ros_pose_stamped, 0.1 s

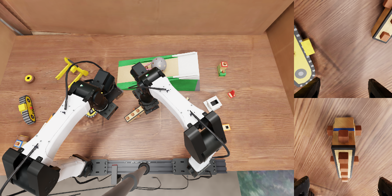R 274 -16 116, -10 20 -98, -85 -52 -2, 70. L 247 140 139, 5 -4 -100, -61 -79 0, 52. Camera 53 -33 850, 33 0 -95, -1 -100 0
right_pose: {position: {x: 0.2742, y: -0.0157, z: 0.1164}, orientation: {x: -0.867, y: 0.486, z: 0.090, w: 0.063}}
right_gripper: {position: 0.0703}
left_pose: {position: {x: 0.2468, y: 0.1399, z: 0.1387}, orientation: {x: 0.946, y: -0.322, z: 0.031, w: 0.012}}
left_gripper: {position: 0.0515}

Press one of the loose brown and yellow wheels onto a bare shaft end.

right_pose: {position: {x: 0.2706, y: -0.0120, z: 0.1001}, orientation: {x: -0.867, y: 0.488, z: 0.090, w: 0.044}}
right_gripper: {position: 0.0714}
left_gripper: {position: 0.0519}
